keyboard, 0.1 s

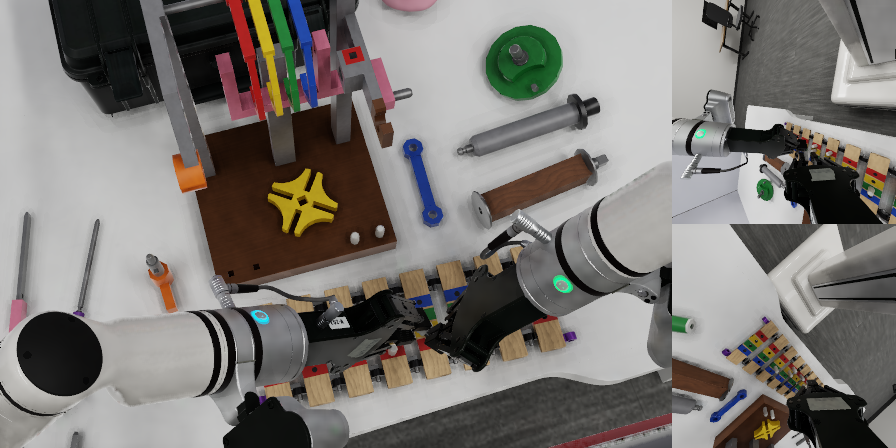R 88 751 167, -48 86 -13, -32 -32 -89, 3. L 59 743 175, 72 65 24, -56 75 -35, 18. Camera 822, 0 94 34, 100 0 0

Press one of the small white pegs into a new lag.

R> x3 L> d1 x1
